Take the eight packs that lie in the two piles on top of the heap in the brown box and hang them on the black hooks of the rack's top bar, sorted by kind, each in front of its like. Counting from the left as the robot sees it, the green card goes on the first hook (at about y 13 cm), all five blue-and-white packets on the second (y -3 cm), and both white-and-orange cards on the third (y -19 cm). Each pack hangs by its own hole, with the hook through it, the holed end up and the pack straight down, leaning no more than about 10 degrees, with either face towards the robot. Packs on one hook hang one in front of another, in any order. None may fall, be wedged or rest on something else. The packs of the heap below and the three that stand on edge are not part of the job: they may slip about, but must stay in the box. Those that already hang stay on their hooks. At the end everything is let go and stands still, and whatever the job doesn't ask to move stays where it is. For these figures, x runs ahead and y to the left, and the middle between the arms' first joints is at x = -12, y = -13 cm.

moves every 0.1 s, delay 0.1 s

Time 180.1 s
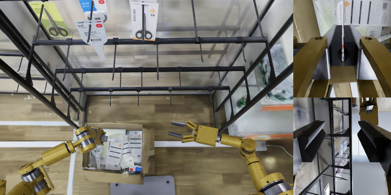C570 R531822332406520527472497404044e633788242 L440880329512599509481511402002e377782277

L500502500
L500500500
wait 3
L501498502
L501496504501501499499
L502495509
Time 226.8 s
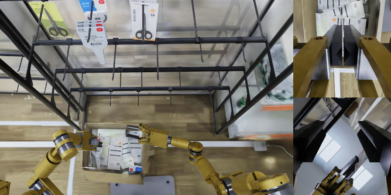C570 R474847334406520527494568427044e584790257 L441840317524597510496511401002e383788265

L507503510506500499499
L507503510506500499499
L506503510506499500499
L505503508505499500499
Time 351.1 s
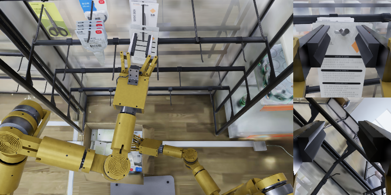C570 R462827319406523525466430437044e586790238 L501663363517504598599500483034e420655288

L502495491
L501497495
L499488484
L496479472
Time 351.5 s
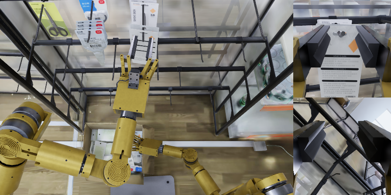C570 R462827319406523525466430437044e586790238 L500660358517505598599500483034e420653285

L498483480
L501493493
hold
hold
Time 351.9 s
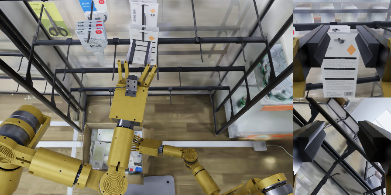C570 R462827319406523525466430437044e586790238 L500657354517504598598500483034e420651282

hold
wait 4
R506502502501500500500e503501500
R522508506505499499500e513503501
R544515512510499497500e527505501
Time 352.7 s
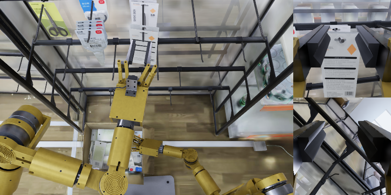C570 R467828319406523524467434433044e592791238 L500657354517504598599500483034e420651282

R565519518514499495500e540506501
R579516519518498494500e550505502
R586509521521497493500e556502504
R587500519523496493500e558498505
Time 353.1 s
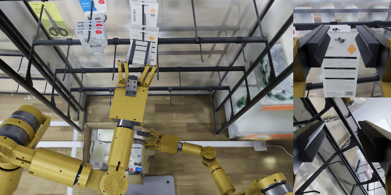C570 R495832326406523527465454418044e606792239 L500657354517504598599500483034e420651282

R582490517525495493500e556494507
R573484513524494494500e551492507
R559481509521494495500e543490508
R543483506516495496500e534491507
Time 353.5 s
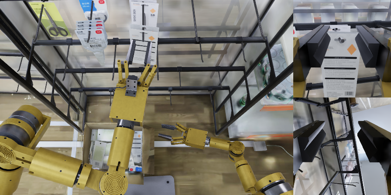C570 R524825331406520527470488405044e625790240 L500657354517504598599500483034e420651282

R526489502510497497500e521494505
R511497501504499499500e508497502
R502500500
hold
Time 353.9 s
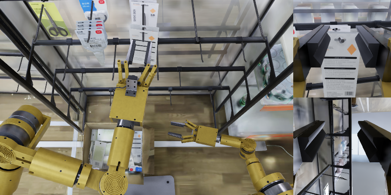C570 R531822331406520527472498404044e632788241 L500657354517504598599500483034e420651282

hold
hold
L501505500499501501500e500502503
L506519501496503504500e499507510
L512537500492506508500e499515519
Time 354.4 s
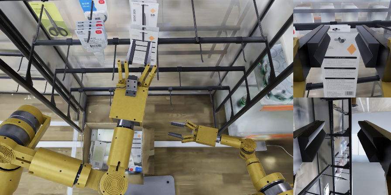C570 R531822331406520527472498404044e632788241 L502662354520509598598504480034e420654286

L517555498489510512500e498524528
L521567495486513514500e496533535
L521575490484516515500e495541539
L521578484483519514500e493550541
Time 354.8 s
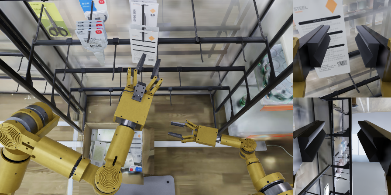C570 R531822331406520527472498404044e632788241 L510689351535532588589519458034e418668298

L518577480483521513500e491558540
L514574477483522511500e490565536
L510567475485522508500e489571531
L505560476486521504500e488573524
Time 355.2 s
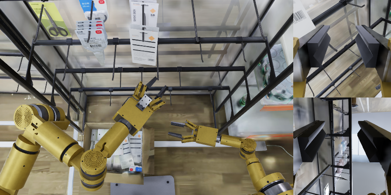C570 R531822331406520527472498404044e632788241 L516713342551553568569522431034e415689310

L501553478488519502500e486573516
L496546482490516501500e487570509
L493539486491514499500e487565503
L492532490493511498500e487557498
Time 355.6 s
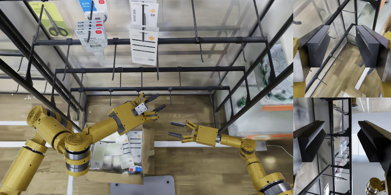C570 R531822331406520527472498404044e632788241 L514733334565562543546513412034e410718315

L491526494495508498500e489547496
L492519496496505498500e491535495
L495512498497502498500e494521496
L498506499e497509498
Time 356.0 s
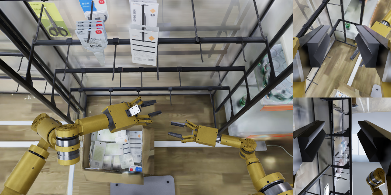C570 R531822331406520527472498404044e632788241 L512739332569563536541508409034e407730314

L499502499
hold
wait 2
L499503501e499502500
L496512506500501501500e497510498
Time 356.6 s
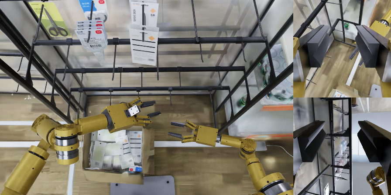C570 R531822331406520527472498404044e632788241 L512740332569562536540507409034e406734314

L492525512499501503500e495521494
L488540516498500504500e493531490
L483555518498499505500e489541485
L476570518497500507500e486548479
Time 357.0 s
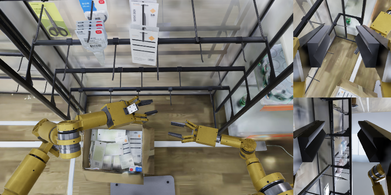C570 R531822331406520527472498404044e632788241 L507754338567566535538510408034e403745309

L469584515496500509500e484552473
L461596510495500511500e481554466
L453607500495502514500e479555458
L446615489494503515500e476553451
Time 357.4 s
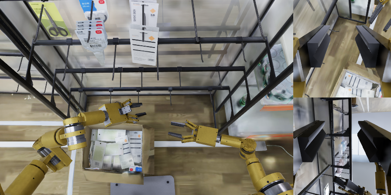C570 R531822331406520527472498404044e632788241 L492790344556577532534514407034e395765296

L439619476493504516500e474549445
L431620463493505518500e473544441
L426616451492507519500e472536438
L423608440491509519500e473529437
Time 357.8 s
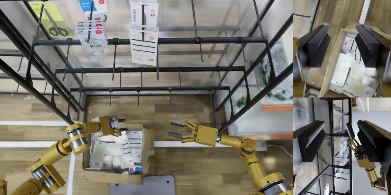C570 R531822331406520527472498404044e632788241 L465837332537590522521515403034e384783275

L423597432491510518500e473522438
L426584427491511516500e474515441
L429570428491511515500e477509446
L437555433491510513500e481505454
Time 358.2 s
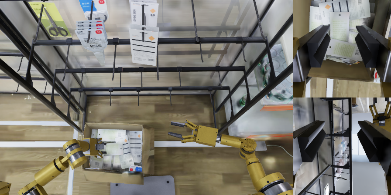C570 R531822331406520527472498404044e632788241 L434871307516598507501507400034e374790253

L448541442492509510500e485502463
L461528456494507508500e489500472
L477516473496503505500e493499484
L492506489e497500493
